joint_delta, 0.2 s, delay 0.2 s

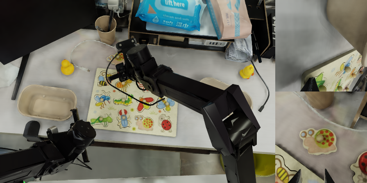R joints 38 123 83 -3 2 11, 449 42 41, 56 43 -71, 49 -86 -14, 24. L joints -46 75 19 3 -23 -137, 235 147 19, 63 -14 -76, 77 17 61, 0. Camera -3 -2 850, 40 -1 -91, 3 -100 2

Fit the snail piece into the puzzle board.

R497521508557514493501
